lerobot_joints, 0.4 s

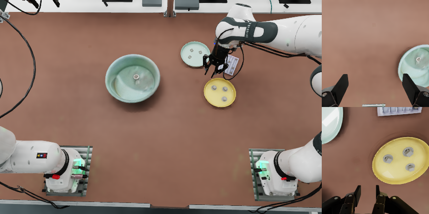R joints 18 25 8 -109 21 115 44, 457 -212 121, -41 22 -88, -50 -87 2, 34. L joints 2 8 0 -88 -3 97 0, 612 523 417, 3 -5 -100, 1 -100 5, 89. Camera -55 37 1038, 33 1 -94, 1 -100 -1
{"right_j1.pos": 17.8, "right_j2.pos": 24.9, "right_j3.pos": 8.1, "right_j4.pos": -108.7, "right_j5.pos": 20.6, "right_j6.pos": 115.4, "right_j7.pos": 44.0, "right_grip.pos": 38, "left_j1.pos": 1.7, "left_j2.pos": 7.9, "left_j3.pos": 0.2, "left_j4.pos": -88.3, "left_j5.pos": -2.9, "left_j6.pos": 97.2, "left_j7.pos": 0.3, "left_grip.pos": 100}

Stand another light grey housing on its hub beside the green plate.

{"right_j1.pos": 8.0, "right_j2.pos": 26.8, "right_j3.pos": 7.6, "right_j4.pos": -121.5, "right_j5.pos": 40.8, "right_j6.pos": 122.6, "right_j7.pos": 36.2, "right_grip.pos": 38, "left_j1.pos": 1.7, "left_j2.pos": 7.9, "left_j3.pos": 0.2, "left_j4.pos": -88.3, "left_j5.pos": -2.9, "left_j6.pos": 97.2, "left_j7.pos": 0.3, "left_grip.pos": 100}
